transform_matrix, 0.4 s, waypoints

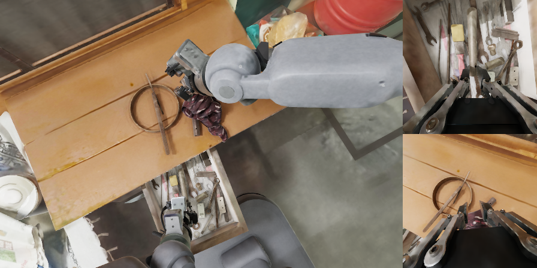R 607 -77 103, 42 23 -88, 48 -88 0, 30. L 299 83 -87, 29 -19 -94, -40 -92 6, 18. Camera 358 -12 751, 15 -8 -99, -49 -87 0
right matrix: 0.771 0.482 0.418 0.607 0.423 -0.876 0.230 -0.077 0.477 -0.001 -0.879 0.103; gripper: 0.030
left matrix: 0.870 -0.397 0.293 0.299 -0.354 -0.916 -0.190 0.083 0.344 0.062 -0.937 -0.087; gripper: 0.018

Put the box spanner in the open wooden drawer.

right matrix: 0.773 0.481 0.414 0.613 0.425 -0.877 0.225 -0.071 0.471 0.002 -0.882 0.101; gripper: 0.028
left matrix: 0.871 -0.397 0.291 0.300 -0.354 -0.916 -0.190 0.084 0.342 0.062 -0.938 -0.089; gripper: 0.000
